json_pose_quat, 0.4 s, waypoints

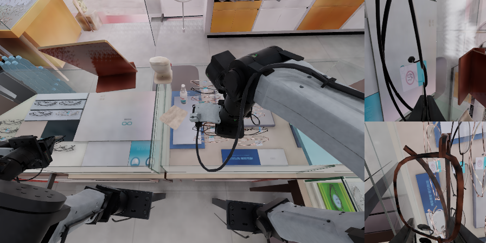R 233 -92 347, -1 0 -100, 100 -5 -1, 31. L 168 483 315, 72 21 -66, 67 5 74, 3. Camera 52 0 767, 43 8 -90, 9 -99 -4
{"right": {"position": [0.233, -0.092, 0.347], "rotation": [0.003, -0.726, -0.687, 0.002], "gripper": 0.031}, "left": {"position": [0.168, 0.483, 0.315], "rotation": [0.223, 0.596, 0.689, 0.346], "gripper": 0.003}}

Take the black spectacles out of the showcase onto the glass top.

{"right": {"position": [0.220, 0.007, 0.330], "rotation": [0.001, -0.534, -0.845, 0.008], "gripper": 0.026}, "left": {"position": [0.258, 0.386, 0.300], "rotation": [0.213, 0.549, 0.739, 0.329], "gripper": 0.000}}
